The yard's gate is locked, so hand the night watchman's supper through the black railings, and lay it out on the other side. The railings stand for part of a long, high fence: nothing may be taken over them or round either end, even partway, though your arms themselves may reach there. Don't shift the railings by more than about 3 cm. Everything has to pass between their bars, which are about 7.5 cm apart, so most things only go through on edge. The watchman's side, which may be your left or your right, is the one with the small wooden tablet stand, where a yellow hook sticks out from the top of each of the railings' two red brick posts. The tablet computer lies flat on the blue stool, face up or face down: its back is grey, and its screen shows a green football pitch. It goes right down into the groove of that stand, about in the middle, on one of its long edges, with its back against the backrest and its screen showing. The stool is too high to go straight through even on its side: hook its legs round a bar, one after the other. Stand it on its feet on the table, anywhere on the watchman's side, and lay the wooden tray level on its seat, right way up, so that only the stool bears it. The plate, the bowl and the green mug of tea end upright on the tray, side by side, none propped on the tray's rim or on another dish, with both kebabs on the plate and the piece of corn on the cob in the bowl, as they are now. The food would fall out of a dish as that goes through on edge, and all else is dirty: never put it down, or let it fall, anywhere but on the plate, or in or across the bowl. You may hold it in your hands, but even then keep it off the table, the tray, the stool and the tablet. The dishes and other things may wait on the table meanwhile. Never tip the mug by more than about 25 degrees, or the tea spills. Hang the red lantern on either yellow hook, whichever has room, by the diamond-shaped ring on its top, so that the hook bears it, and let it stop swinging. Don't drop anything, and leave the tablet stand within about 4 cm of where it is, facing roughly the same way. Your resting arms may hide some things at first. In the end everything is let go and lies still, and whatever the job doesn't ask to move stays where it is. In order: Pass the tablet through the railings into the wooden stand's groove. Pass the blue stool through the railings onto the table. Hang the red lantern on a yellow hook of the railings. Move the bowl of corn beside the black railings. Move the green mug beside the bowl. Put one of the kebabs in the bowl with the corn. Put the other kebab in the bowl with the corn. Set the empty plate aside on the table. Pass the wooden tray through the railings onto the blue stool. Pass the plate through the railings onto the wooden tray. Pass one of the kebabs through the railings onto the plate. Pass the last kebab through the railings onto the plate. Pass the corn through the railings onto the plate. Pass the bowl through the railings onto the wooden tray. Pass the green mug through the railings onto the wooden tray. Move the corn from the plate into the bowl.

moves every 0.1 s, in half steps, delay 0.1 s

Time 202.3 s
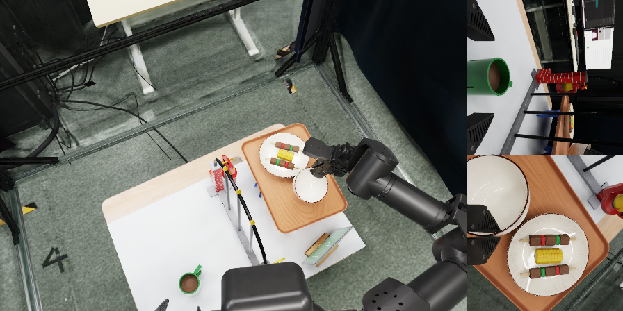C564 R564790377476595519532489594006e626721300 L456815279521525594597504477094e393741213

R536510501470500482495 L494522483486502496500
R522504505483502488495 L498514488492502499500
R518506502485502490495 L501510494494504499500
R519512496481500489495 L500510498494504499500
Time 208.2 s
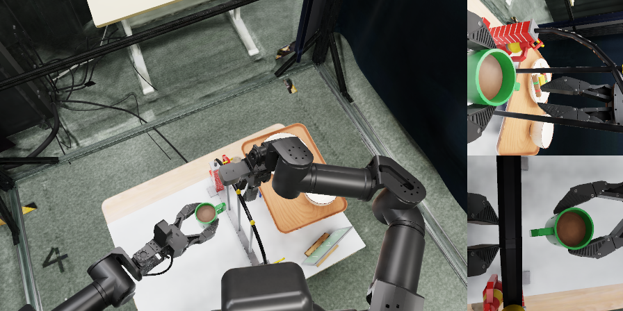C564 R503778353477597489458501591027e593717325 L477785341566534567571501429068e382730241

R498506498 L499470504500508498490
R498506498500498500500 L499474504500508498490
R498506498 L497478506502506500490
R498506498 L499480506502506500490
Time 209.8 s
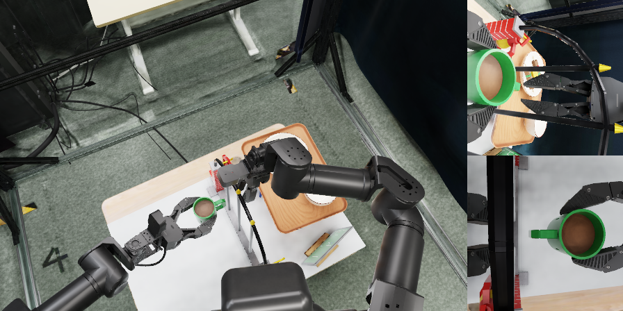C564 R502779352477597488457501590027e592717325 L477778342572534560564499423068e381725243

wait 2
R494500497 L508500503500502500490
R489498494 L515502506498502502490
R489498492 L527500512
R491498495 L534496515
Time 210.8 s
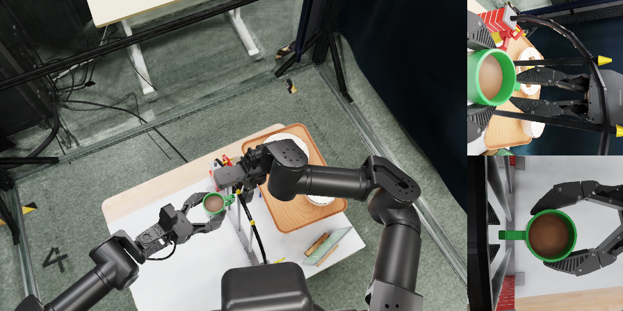C564 R500779351478597488457501590027e590717325 L484778346572535560564499423068e384734245

L517500506
L518500504
L516500504
L515500506
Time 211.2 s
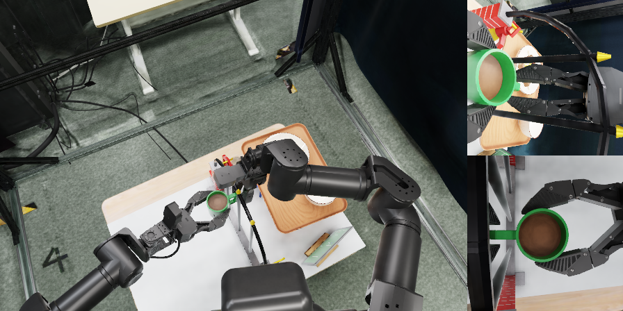C564 R500779351478597488457501590027e590717325 L487777347572535560564499423068e385737246

L514500504
L512500504
L514502504
R500500500502500502473 L510500503
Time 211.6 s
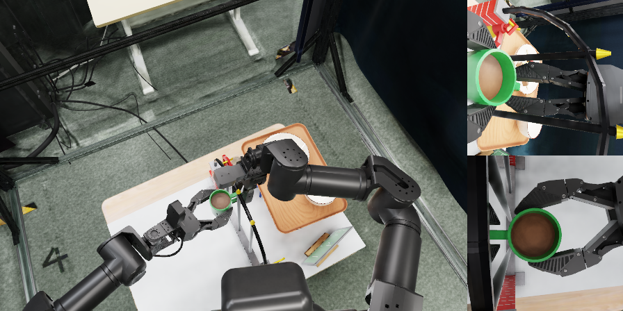C564 R500779351478597488457501590027e591717325 L489777348572535560564499423068e386739247

R500500500502500502473 L504500501
R504502499500500500480
R504502501498500498489
R504502501498500500489
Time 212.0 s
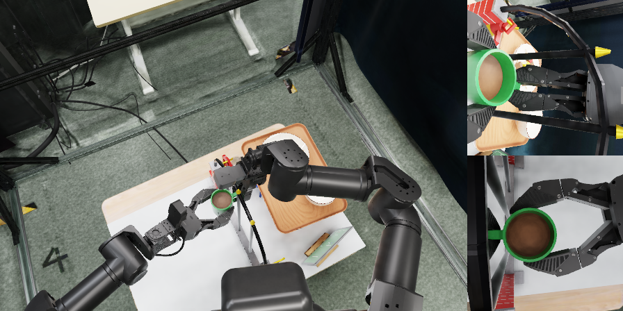C564 R499779351477597489457500590012e591717325 L490777349572535560564500423068e387740248

R504502501500500500489
R504502501
R504502501
R502504500
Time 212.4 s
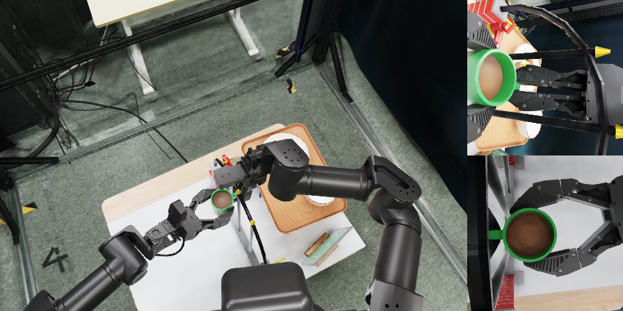C564 R499779351477597489457500590012e591717325 L490777349572535560564499423068e387740248

R502504500
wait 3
L500500498500500500522
R504502501 L500500498500500500522
L500500500500498500521
L498502498500498500510
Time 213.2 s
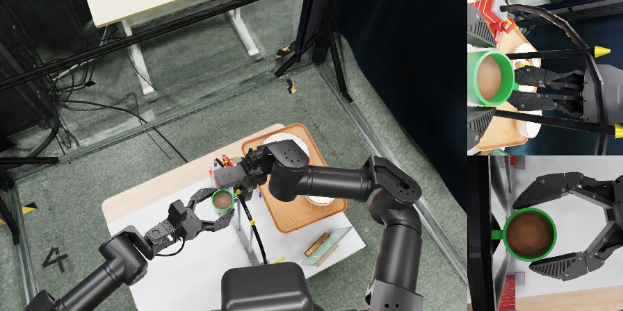C564 R500780351477597489457500590012e591718325 L490777349572535560564499423084e387740248

R513496508 L489498489
R530494516 L477494479
R549496525 L467490474
R557494530 L465490471
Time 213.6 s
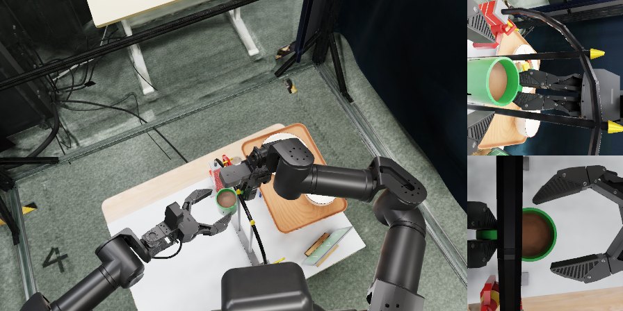C564 R504780353477597488456500590012e595717324 L488775346572534560564499423090e385736246

R562494532 L467490472
R562494532 L471494474
R562496532 L477496477
R562494532500498500490 L479496479
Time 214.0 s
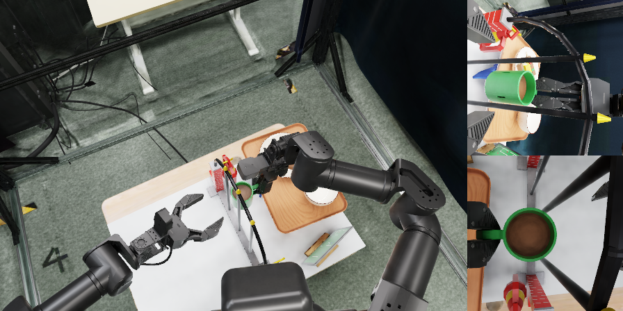C564 R516780358477597488456500590012e603716320 L482772342572534560564499423090e380724243

R557502526500484498490 L480496481
R552510521502472498490 L482498484
R546528516500466498490 L486500486
R542542516500466498490 L487502488
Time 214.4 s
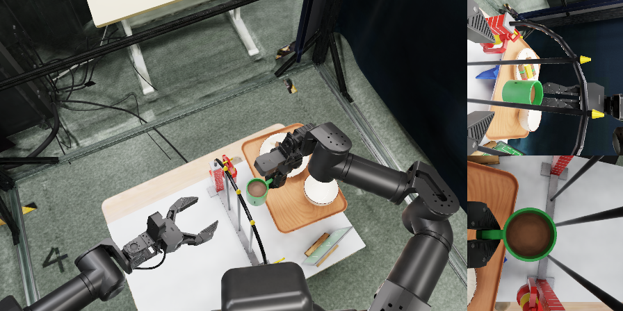C564 R527781362480597486443500582012e609715317 L478770339572534560564500423090e379716243

R538548515498464500490 L493504491
R534544515498464500490 L497506494
R530538518498464500490 L501506496
R526532514498462500490 L498506498
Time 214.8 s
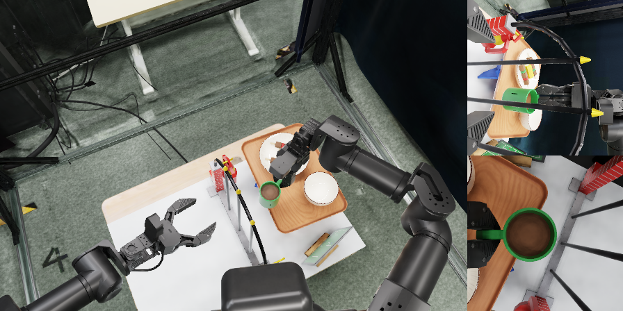C564 R534790366484597481423500564012e608717317 L477770338572534560564499423090e378713243

R515518510500480500490 L498506498
R513510510500480500490 L500504498
R515508510500470502490 L500504498
R515506510498478500490e474486517 L498504498
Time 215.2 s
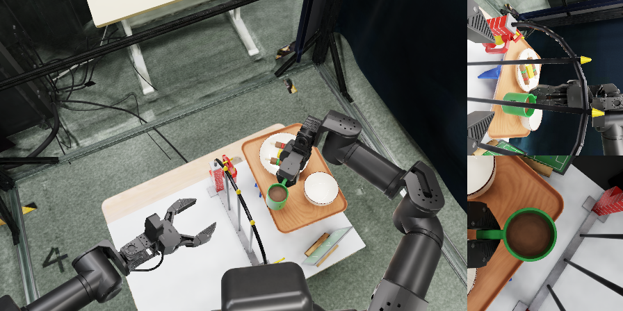C564 R539794367488597478412500547012e604718319 L477770338572534560564499423090e378713243

R511502509498482500490e471482518 L500504498
R511498511500476500490 L500504498
R511498509500480500490 L498504498
R505502507500484500490 L498504498
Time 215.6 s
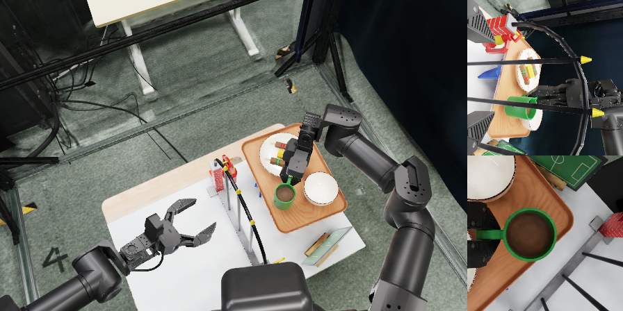C564 R542795369492597475405501532012e598717323 L477770338572534560564499423090e378713243

R503504506500484500490 L500504498
R501510504500490500490 L498506498
R500512502500494500490e485488508 L498506498
R498508500e491486507 L498504498
